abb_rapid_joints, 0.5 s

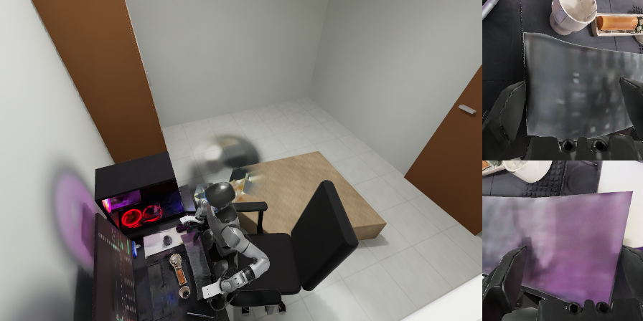R joints 24 -22 6 -48 63 62 -26, 176 -97 55, 58 36 -73, 16 -93 -33, 84. L joints 39 47 28 -28 -71 47 -15, 185 218 65, 68 -40 -62, -7 -87 49, 84. Camera 188 689 1372, -29 -67 -69, -92 40 0
T_ROB_R: MoveAbsJ [23.7,-22.3,5.9,-48.5,63.0,62.1,-25.9], vmax, fine, tool0;
T_ROB_R: g_MoveTo 84.0;
T_ROB_L: MoveAbsJ [39.1,47.3,27.9,-28.3,-71.4,47.4,-15.2], vmax, fine, tool0;
T_ROB_L: g_MoveTo 84.0;

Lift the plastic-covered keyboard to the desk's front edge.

T_ROB_R: MoveAbsJ [27.1,-24.1,15.1,-37.5,47.1,48.6,-11.1], vmax, fine, tool0;
T_ROB_L: MoveAbsJ [36.0,44.5,17.8,-18.0,-59.7,39.8,-23.7], vmax, fine, tool0;
